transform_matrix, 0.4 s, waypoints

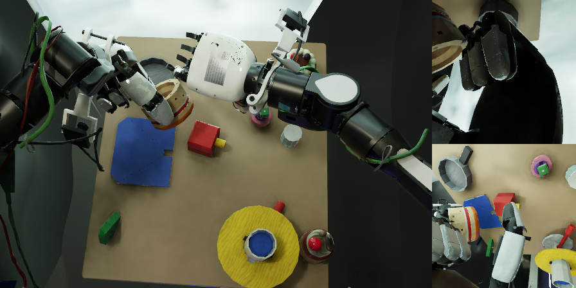R 521 15 139, -18 36 -91, -31 -90 -30, 89, tips 38 131 68, 43 14 76, 22 75 5, 35 74 -9, 46 75 -28. L 482 102 115, 0 -92 -39, 67 29 -68, 77, tips 34 -125 75, 37 -22 79, 22 -73 14, 36 -74 -2, 50 -73 -16. Camera 174 10 870, 31 -1 -95, 5 -100 3
right matrix: 0.934 -0.310 -0.180 0.521 -0.229 -0.903 0.365 0.015 -0.275 -0.299 -0.914 0.139; gripper: 0.089; thumb: 0.038 0.131 0.068; index: 0.043 0.014 0.076; middle: 0.022 0.075 0.005; ring: 0.035 0.074 -0.009; little: 0.046 0.075 -0.028
left matrix: -0.741 0.671 -0.001 0.482 0.261 0.286 -0.922 0.102 -0.618 -0.684 -0.387 0.115; gripper: 0.077; thumb: 0.034 -0.125 0.075; index: 0.037 -0.022 0.079; middle: 0.022 -0.073 0.014; ring: 0.036 -0.074 -0.002; little: 0.050 -0.073 -0.016

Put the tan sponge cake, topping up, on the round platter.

right matrix: 0.992 0.119 -0.036 0.467 0.125 -0.946 0.298 -0.012 0.001 -0.300 -0.954 0.200; gripper: 0.094
left matrix: -0.889 0.459 -0.008 0.450 0.075 0.128 -0.989 0.087 -0.453 -0.879 -0.148 0.137; gripper: 0.032
